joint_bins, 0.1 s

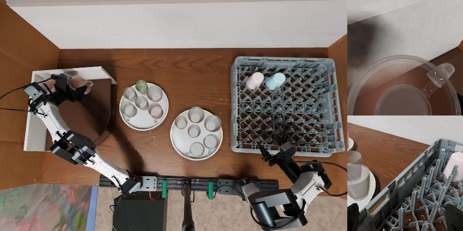R joints -64 82 47 -79 -73 -114, 215 -334 207, 83 50 -25, 52 -85 0, 72. L joints 45 137 124 -52 51 56, 473 549 168, 74 -35 -57, -41 -91 2, 83. Camera 146 7 1042, 20 7 -98, 3 -100 -6

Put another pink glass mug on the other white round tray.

128 128 128 128 128 128 190 128 128 127 128 128 128 218
